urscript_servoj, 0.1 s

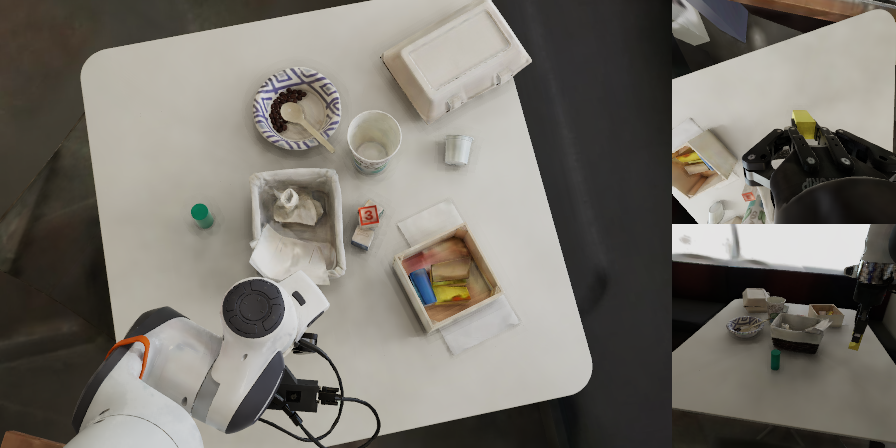R joints -7 -7 -9 -165 -4 156 -22, 333 -93 99, -3 0 -100, -15 99 1, 30. Camera 249 -211 1311, 23 6 -97, 25 -97 0
servoj([-0.1289, -0.1303, -0.1594, -2.8715, -0.0785, 2.7226, -0.3788])
rq_move(169)

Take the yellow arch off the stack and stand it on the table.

servoj([-0.1095, -0.0435, -0.1467, -2.9051, -0.0485, 2.8702, -0.3471])
rq_move(208)
